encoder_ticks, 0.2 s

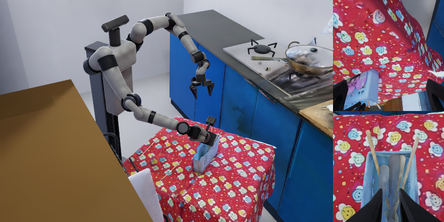R joints -37 2 -25 -50 -14 1 -70, 570 49 114, -3 74 -67, 100 4 0, 20. L joints -59 81 -74 -110 -118 -37 14, 374 305 184, 30 -21 -93, 57 82 0, 89. Camera 1190 -1269 1278, -47 68 -56, 82 57 0
1630,2069,1765,1478,1891,2060,1247,20,1375,2965,1210,792,701,1625,2202,89

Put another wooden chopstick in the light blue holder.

1627,2089,1751,1452,1912,2077,1244,21,1375,2965,1210,792,701,1625,2202,89
